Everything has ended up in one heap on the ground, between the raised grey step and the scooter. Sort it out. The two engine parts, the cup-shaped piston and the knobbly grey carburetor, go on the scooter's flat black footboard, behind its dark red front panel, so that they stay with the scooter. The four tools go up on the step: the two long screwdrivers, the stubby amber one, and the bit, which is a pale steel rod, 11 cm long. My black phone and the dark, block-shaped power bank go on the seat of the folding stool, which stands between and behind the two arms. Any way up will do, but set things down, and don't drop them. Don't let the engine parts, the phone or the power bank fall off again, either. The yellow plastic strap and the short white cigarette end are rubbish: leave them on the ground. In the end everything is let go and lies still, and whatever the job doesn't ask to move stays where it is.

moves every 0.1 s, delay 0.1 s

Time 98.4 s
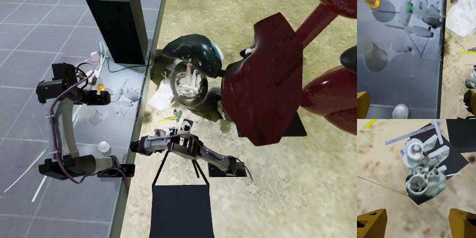C562 R476737335528578555590499457054 L407645357502587549600498500093

R508536520
R504535518500497501500
R500529513500497502500
R498523510500496502500
R497517506501496502500
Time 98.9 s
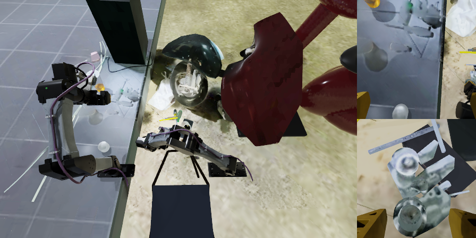C562 R479745342529579554589498455054 L407645357502587549600498500093

R498513503500497501500
R498512501500497501460
R499511501500497500460
R499511501500498500466
R500511500500498500470
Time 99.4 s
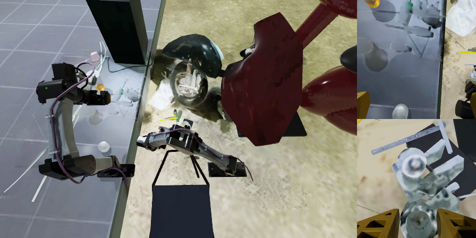C562 R478746343527579555590499456031 L407645357502587549600498500093

R500511500500498500470
R501510500500498500470
R501510499
R501510498
R501510497 L511510504498500500500
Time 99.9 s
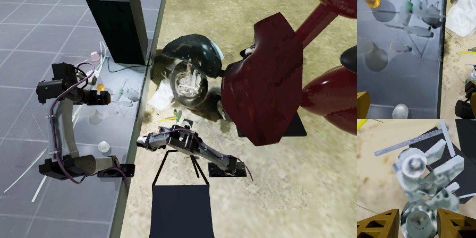C562 R478746343527578557591500458031 L407645357502587549600498500093

R501510497 L522520508497499499500
R501510497 L523521509497499499500
R501503497 L522521511498496499492
R501495497 L521520515499494499492
R501488497 L525525516498493499500
